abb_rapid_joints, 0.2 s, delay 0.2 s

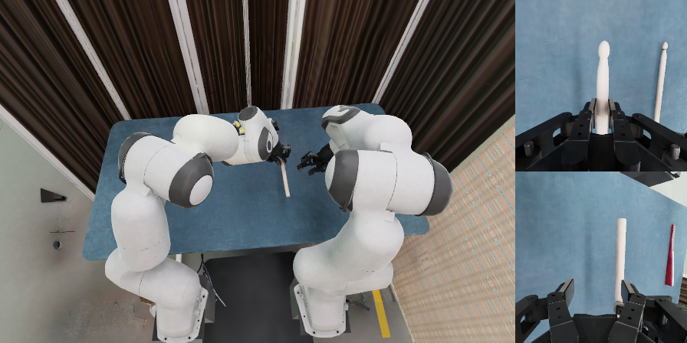R joints -4 1 -10 -142 44 120 87, 421 -232 160, -5 63 -78, -4 78 63, 58. L joints -23 20 -14 -123 -31 154 -55, 484 -142 136, 3 -39 -92, 2 -92 39, 14. Camera -169 -24 1135, 52 -1 -86, -4 -100 -1
T_ROB_R: MoveAbsJ [-3.7,1.0,-10.2,-142.4,44.0,120.3,87.0], vmax, fine, tool0;
T_ROB_R: g_MoveTo 58.1;
T_ROB_L: MoveAbsJ [-22.7,19.9,-13.9,-123.3,-31.3,154.2,-54.9], vmax, fine, tool0;
T_ROB_L: g_MoveTo 14.3;

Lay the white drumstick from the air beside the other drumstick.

T_ROB_R: MoveAbsJ [-0.5,1.3,-7.0,-145.3,49.6,125.5,86.8], vmax, fine, tool0;
T_ROB_R: g_MoveTo 58.2;
T_ROB_L: MoveAbsJ [-21.6,22.8,-14.8,-120.5,-33.6,154.2,-53.7], vmax, fine, tool0;
T_ROB_L: g_MoveTo 0.1;
